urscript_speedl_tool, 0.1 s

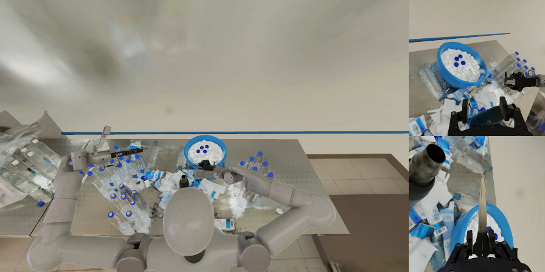R -5 859 565, -64 51 57, 1 -73 68, 24. L -346 717 570, 79 34 52, 61 -57 -55, 49. Camera 1115, 1 72 69, 100 -2 0

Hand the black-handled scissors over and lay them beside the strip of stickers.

speedl(in_tool([0.090, 0.054, 0.010, -0.23, 0.37, -0.54]), a=5) # right
rq_move(255) # right
speedl(in_tool([0.000, 0.000, 0.000, 0.00, 0.00, 0.00]), a=5) # left
rq_move(73) # left
